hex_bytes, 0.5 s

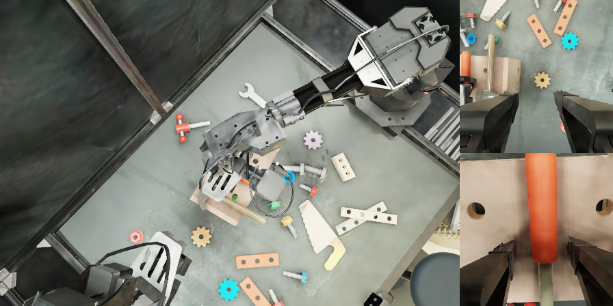R 10 667 77, 15 98 -9, -50 -1 -87, 38. L -78 501 -104, 37 93 -3, -44 14 -89, 34. Camera 807, 0 98 18, 100 0 0

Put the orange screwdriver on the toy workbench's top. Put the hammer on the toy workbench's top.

8277F86B580780080345F8008058018008008005BD
